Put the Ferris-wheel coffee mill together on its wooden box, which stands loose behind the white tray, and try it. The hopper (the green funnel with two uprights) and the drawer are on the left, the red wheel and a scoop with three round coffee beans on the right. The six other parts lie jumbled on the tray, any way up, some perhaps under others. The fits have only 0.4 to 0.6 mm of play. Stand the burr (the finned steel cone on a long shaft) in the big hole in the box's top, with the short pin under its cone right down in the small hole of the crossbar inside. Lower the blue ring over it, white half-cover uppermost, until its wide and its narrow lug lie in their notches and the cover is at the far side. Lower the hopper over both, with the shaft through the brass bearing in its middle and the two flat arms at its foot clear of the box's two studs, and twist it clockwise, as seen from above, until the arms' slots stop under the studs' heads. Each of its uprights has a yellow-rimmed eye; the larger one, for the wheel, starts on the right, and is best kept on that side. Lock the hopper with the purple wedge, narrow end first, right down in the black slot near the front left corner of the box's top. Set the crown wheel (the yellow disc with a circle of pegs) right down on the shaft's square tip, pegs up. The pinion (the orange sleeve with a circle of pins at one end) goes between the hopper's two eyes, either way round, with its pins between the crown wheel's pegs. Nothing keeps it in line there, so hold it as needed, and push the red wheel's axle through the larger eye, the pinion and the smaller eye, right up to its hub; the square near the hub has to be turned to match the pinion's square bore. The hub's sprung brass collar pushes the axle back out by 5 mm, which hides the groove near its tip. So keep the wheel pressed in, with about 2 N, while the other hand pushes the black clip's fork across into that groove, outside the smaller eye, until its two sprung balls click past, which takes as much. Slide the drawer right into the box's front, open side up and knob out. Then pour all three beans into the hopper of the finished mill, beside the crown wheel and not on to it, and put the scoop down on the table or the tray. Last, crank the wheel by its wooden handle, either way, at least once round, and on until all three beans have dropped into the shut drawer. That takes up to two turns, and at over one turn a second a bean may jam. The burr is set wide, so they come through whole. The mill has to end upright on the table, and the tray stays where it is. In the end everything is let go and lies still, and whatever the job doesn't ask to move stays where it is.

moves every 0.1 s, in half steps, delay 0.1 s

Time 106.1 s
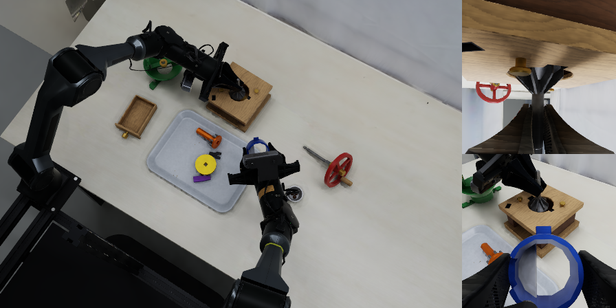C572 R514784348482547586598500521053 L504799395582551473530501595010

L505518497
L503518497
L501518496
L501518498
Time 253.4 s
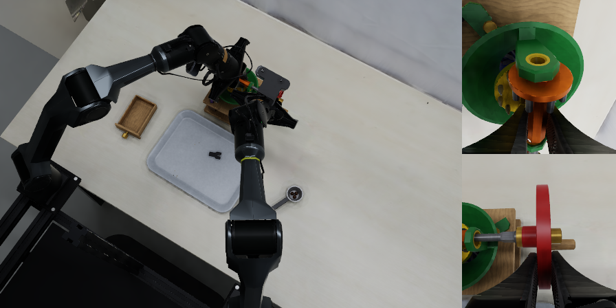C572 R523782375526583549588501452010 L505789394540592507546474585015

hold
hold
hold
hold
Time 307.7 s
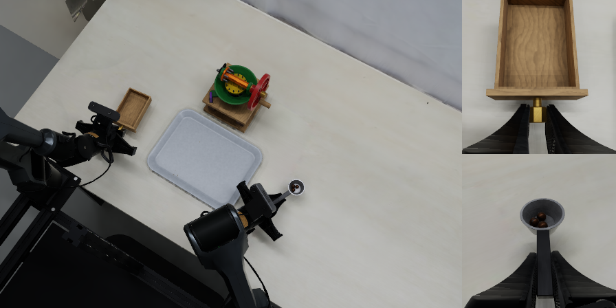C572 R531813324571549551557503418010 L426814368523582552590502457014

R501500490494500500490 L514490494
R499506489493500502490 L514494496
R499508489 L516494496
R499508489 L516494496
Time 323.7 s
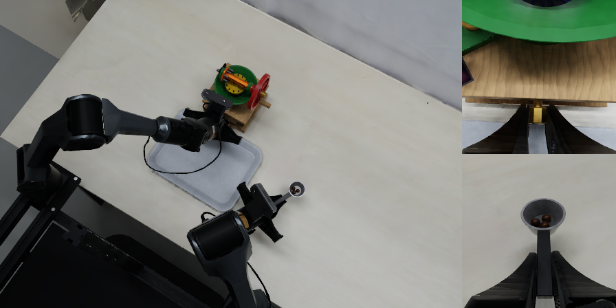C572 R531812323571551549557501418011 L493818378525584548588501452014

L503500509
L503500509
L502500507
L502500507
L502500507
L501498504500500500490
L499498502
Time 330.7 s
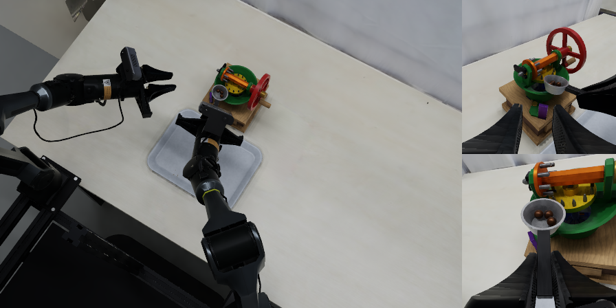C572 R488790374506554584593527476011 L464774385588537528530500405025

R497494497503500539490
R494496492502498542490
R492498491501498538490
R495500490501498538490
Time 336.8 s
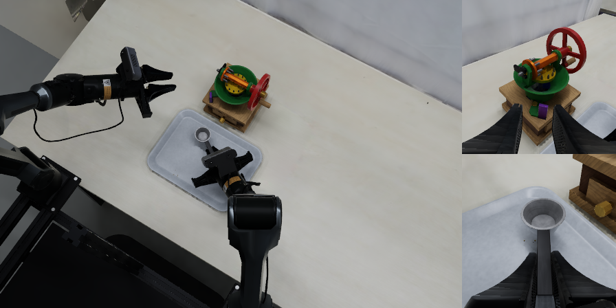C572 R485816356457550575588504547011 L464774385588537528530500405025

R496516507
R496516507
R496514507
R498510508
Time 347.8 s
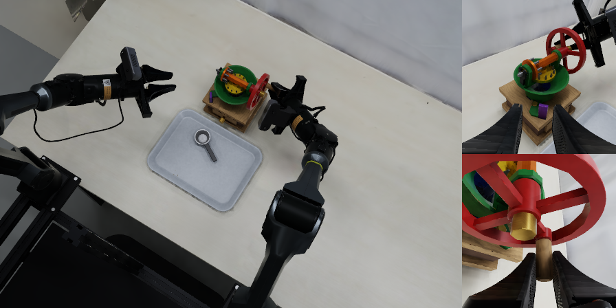C572 R524790391458542581532424556013 L464774385588537528530500405025

R483444474
R478462462
R476484457
R474496454
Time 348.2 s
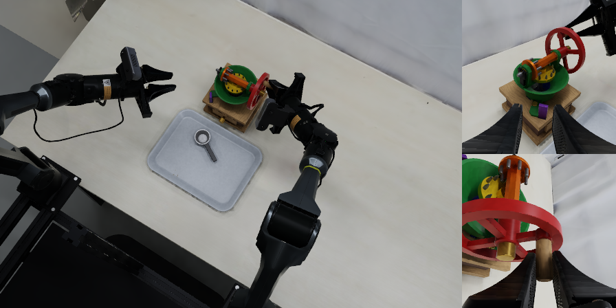C572 R521780386457541581531423556013 L464774385588537528530500405025

R476514457
R479528460
R484542472
R489550482
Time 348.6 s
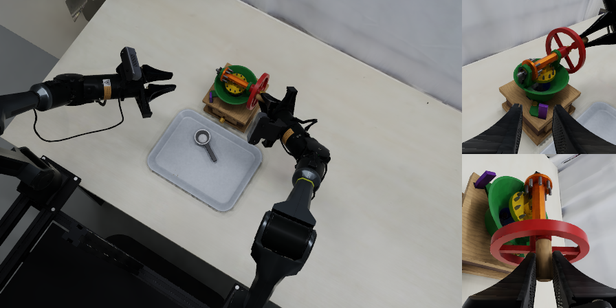C572 R517783379457542580532424556013 L464774385588537528530500405025

R499556497
R508566507
R516566522
R522562536
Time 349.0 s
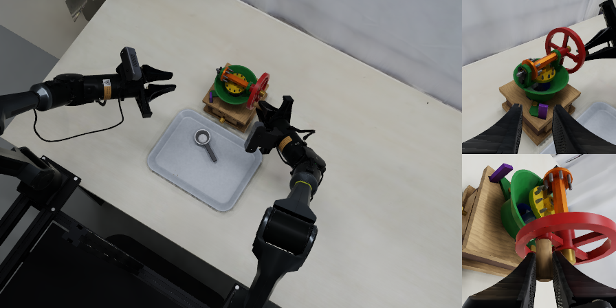C572 R516790377458541581531423555013 L464774385588537528530500405025

R531536549
R535518555
R535496557
R533480554
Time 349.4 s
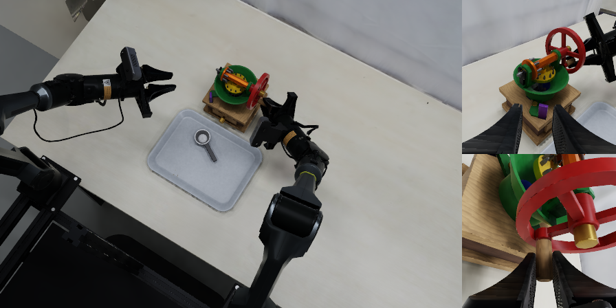C572 R520797384458541581531423556013 L464774385588537528530500405025

R530460545
R524446537
R514436521
R505430506
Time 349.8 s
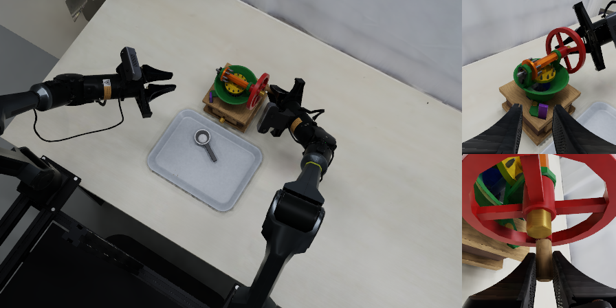C572 R524792391458542580532424556013 L464774385588537528530500405025

R493434487
R484444476
R478466464
R476480457
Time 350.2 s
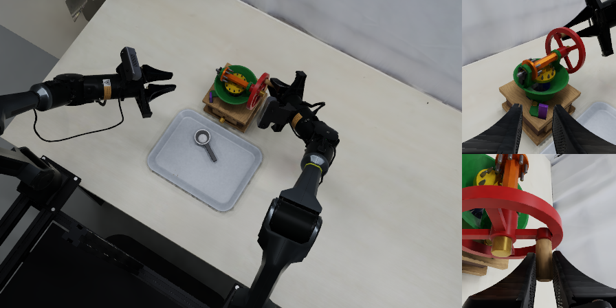C572 R522781388458541581531423555013 L464774385588537528530500405025

R475498452
R474512454
R480530464
R484540472
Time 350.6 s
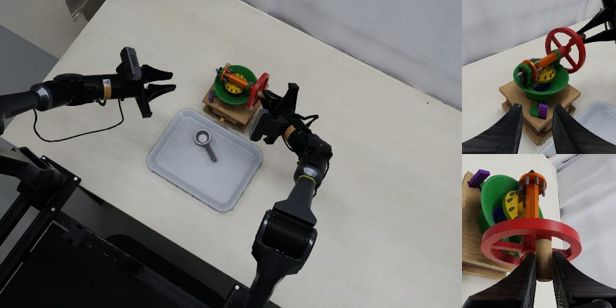C572 R518782380457542580531424557013 L464774385588537528530500405025

R492550485
R495558494
R505562510
R516568522
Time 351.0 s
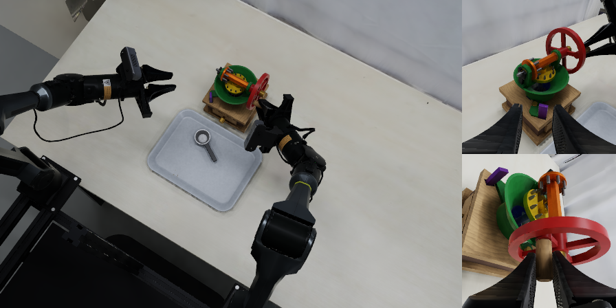C572 R516788377458540581531422555013 L464774385588537528530500405025

R524554537
R527534542
R524520537
R521508534
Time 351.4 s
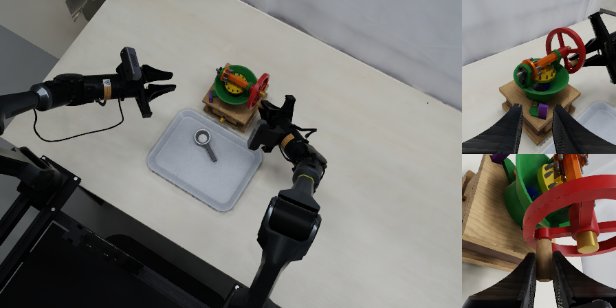C572 R518796381458542581532424556013 L464774385588537528530500405025

R520500529
R519496527
R518494524
R515494519
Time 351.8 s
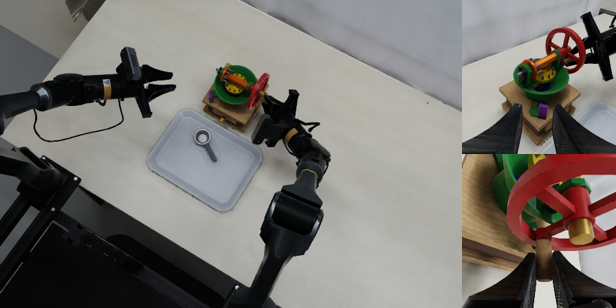C572 R520797385458541581532424556013 L464774385588537528530500405025

R514490521
R516488522
R515488519
R510492514
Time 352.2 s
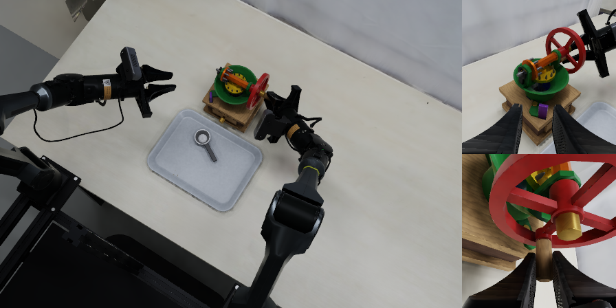C572 R522796387458542580532424556013 L464774385588537528530500405025

R508494509
R508494509
R508494509
R508494507
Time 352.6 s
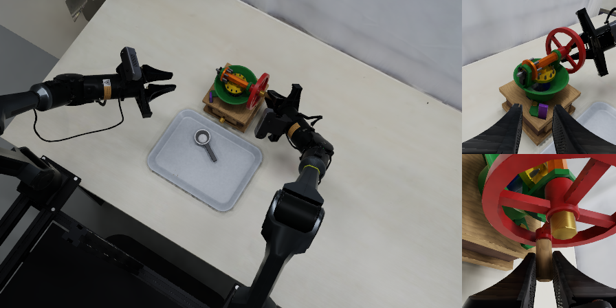C572 R522796388458542580532424556013 L464774385588537528530500405025

R506496506
R503498503
hold
hold
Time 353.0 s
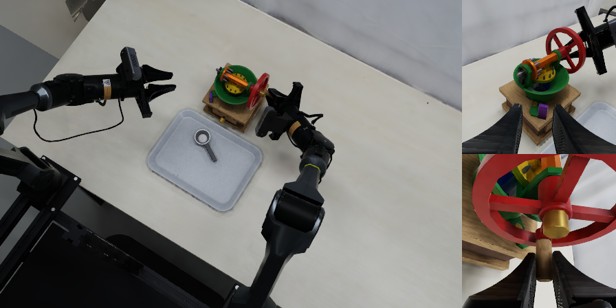C572 R523795389458541581532423556013 L464774385588537528530500405025

hold
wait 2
R502502501498500499517
R502500501498500499517
R504504499498502499510
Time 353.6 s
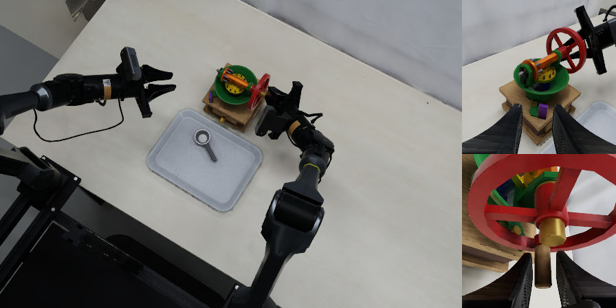C572 R521794389457541581532424556024 L464774385588537528530500405025

R514510496
R516510495497504495500
R516510495
R524502478
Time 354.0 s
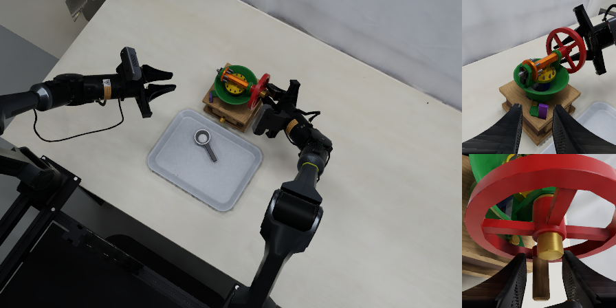C572 R520794389456540580532424556029 L464774385588537528530500405025

R530494465
R528488458
R522486463
R512486468
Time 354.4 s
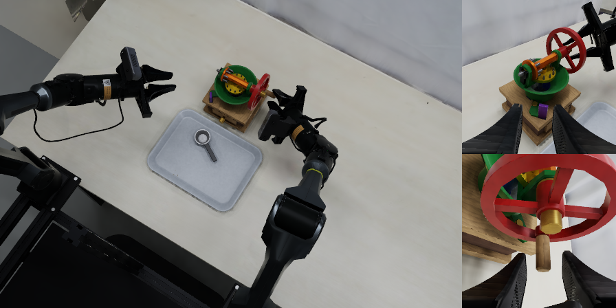C572 R525793384459542581532424556029 L464774385588537528530500405025

R505488478502496501500
R501490482
R501492484
R503492482
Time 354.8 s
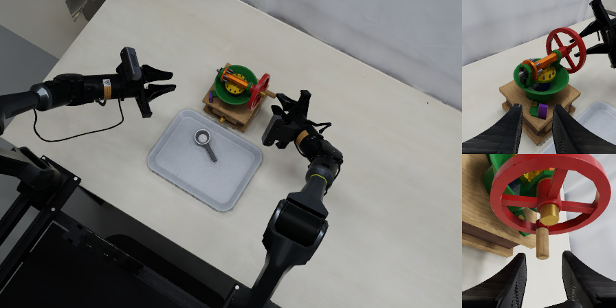C572 R527791381459542581532423556029 L464774385588537528530500405025

R503492482
R503490482
R502494486
R499496489
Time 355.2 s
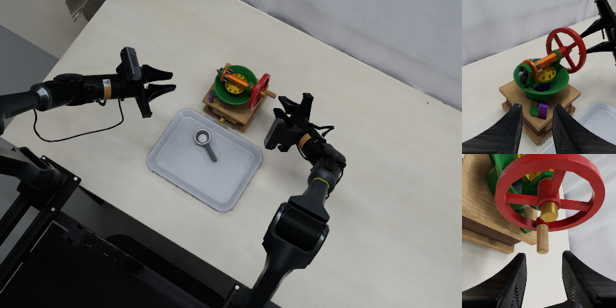C572 R528790379459542581531423556029 L464774385588537528530500405025

R498498493
R495498496
R497498497
R497498497
R497498497
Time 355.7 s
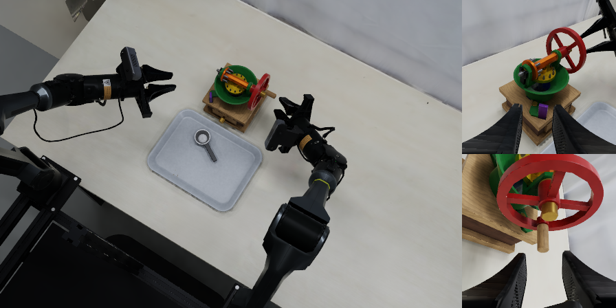C572 R528789378458542581531423556029 L464774385588537528530500405025

hold
hold
hold
hold
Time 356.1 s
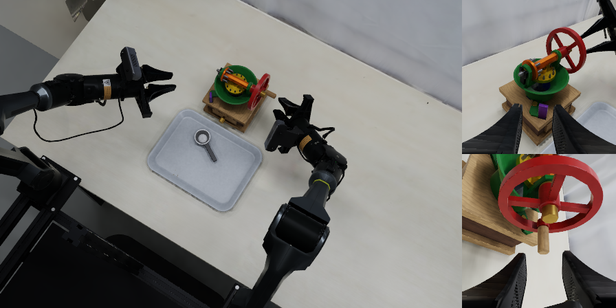C572 R528789378457541580531423556029 L464774385588537528530500405025

hold
hold
hold
hold
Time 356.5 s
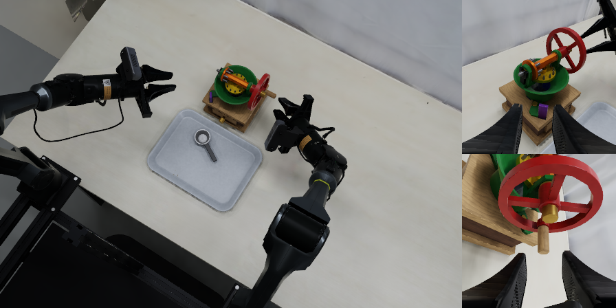C572 R528789378457541580531423556029 L464774385588537528530500405025

hold
hold
hold
hold
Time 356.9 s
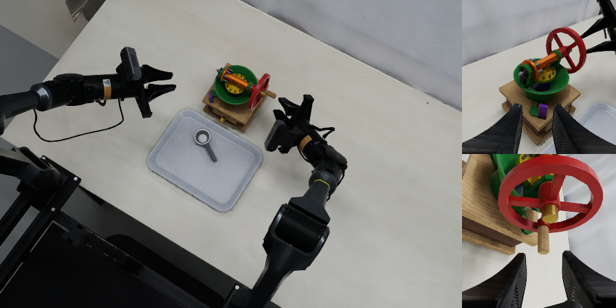C572 R528789378457541580531423556029 L464774385588537528530500405025

hold
hold
hold
hold
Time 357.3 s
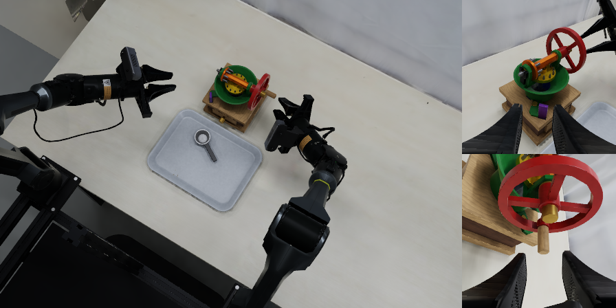C572 R528789378457541580531423556029 L464774385588538528530500405025

done
